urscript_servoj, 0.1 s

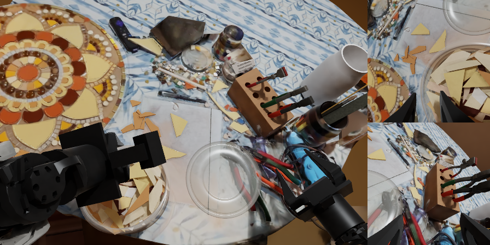R joints 42 -21 11 127 25 -19 -4, 355 -181 150, 92 11 -37, 31 -77 55, 63. L joints 59 71 -97 -124 27 27 12, 421 143 176, 34 -51 -79, -94 -13 -32, 26. Camera 278 165 629, 36 -28 -89, -23 -95 20
servoj([0.7298, -0.3620, 0.1999, 2.2228, 0.4376, -0.3262, -0.0645]) # right
rq_move(75) # right
servoj([1.0219, 1.2373, -1.6910, -2.1662, 0.4799, 0.4691, 0.2076]) # left
rq_move(180) # left

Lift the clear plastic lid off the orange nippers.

servoj([0.7470, -0.4545, 0.2628, 2.2273, 0.5537, -0.3517, -0.0913]) # right
rq_move(97) # right
servoj([0.9434, 1.2547, -1.6192, -2.1081, 0.3144, 0.2932, 0.2214]) # left
rq_move(176) # left
